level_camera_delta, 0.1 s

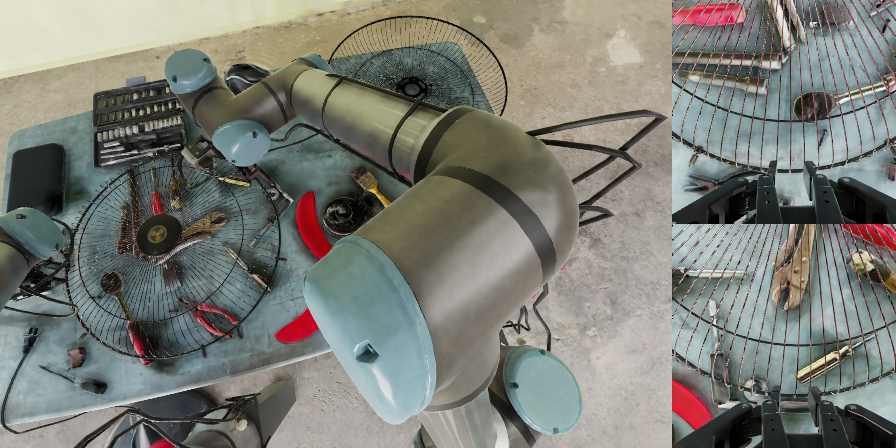R -226 675 384, 0 100 -1, -72 1 69, 33. L -615 677 132, 0 100 0, 34 0 -94, 31. Camera 757, 0 94 34, 100 0 0

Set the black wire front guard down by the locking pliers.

R498505500500500500467 L497503500500500500469
